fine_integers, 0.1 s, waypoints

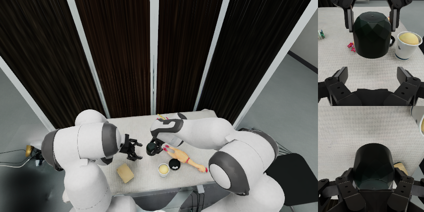R 406 79 161, -7 49 -87, -99 -16 -1, 67. L 398 153 115, 8 -84 -53, -99 -10 2, 85. Camera -117 54 1071, 71 -1 -71, 2 -100 3
40604,7898,16104,-20925,17805,5498,6744,39757,15264,11457,17070,-15258,9247,8484

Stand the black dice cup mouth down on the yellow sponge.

41647,8647,15541,-20684,18097,5445,3484,40880,15251,12202,17048,-14985,9834,8500
